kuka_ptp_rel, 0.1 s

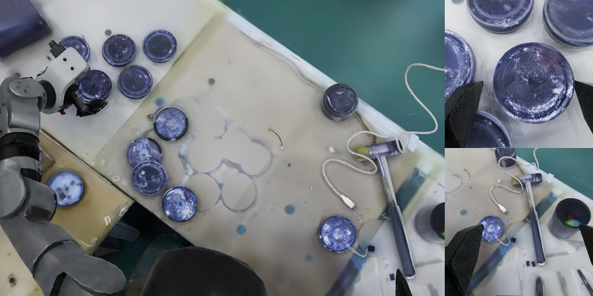R joints 25 -40 -72 -45 31 70 69, 165 -281 189, 76 31 -57, 36 -93 -3, 82. L joints -39 59 -21 55 -22 12 -60, 323 326 21, 51 -34 -79, -53 -85 3, 77. Camera 91 1 973, 20 6 -98, 30 -95 0

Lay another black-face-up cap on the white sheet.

L: PTP_REL {A1 -0.74, A2 -0.40, A3 -0.23, A4 1.11, A5 0.26, A6 -0.47, A7 -0.68}
L: GRIP(77.6)
